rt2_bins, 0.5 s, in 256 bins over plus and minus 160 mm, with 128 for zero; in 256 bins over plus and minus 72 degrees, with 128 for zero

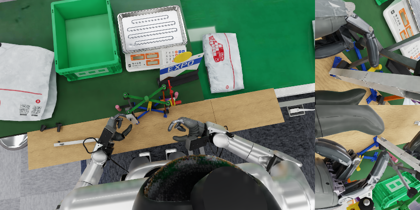R 207 -57 203, -36 87 -34, 91 40 6, 25, tips 66 138 105, 67 144 131, 26 100 80, 23 99 84, 8 124 87. L 290 121 145, 23 -97 -7, -97 -23 0, 29, tips 40 -131 114, 23 -139 146, -11 -109 87, -17 -111 85, -26 -133 88. Camera 155 10 1008, 22 -3 -98, -13 -99 0

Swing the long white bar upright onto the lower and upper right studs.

0 128 128 128 128 128 128 197 128 128 128 128 128 128 128 128 128 128 128 128 128 128 128 121 158 120 148 131 127 175 128 128 128 128 128 128 128 128 128 128 128 128 128 128 128
